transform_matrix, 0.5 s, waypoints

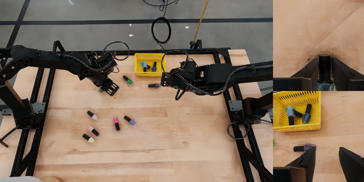R 146 -164 117, 59 19 -78, -1 -97 -24, 28. L 178 149 17, 19 -18 -97, -67 -74 1, 14. Camera -197 13 742, 42 -1 -91, -2 -100 0
right matrix: 0.806 -0.006 0.592 0.146 -0.145 -0.971 0.188 -0.164 0.574 -0.237 -0.784 0.117; gripper: 0.028
left matrix: 0.716 -0.672 0.190 0.178 -0.647 -0.741 -0.179 0.149 0.261 0.006 -0.965 0.017; gripper: 0.014

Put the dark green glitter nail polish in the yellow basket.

right matrix: 0.806 -0.006 0.592 0.146 -0.145 -0.972 0.188 -0.164 0.574 -0.237 -0.784 0.117; gripper: 0.029
left matrix: 0.723 -0.662 0.198 0.184 -0.633 -0.750 -0.192 0.135 0.276 0.013 -0.961 0.065; gripper: 0.000
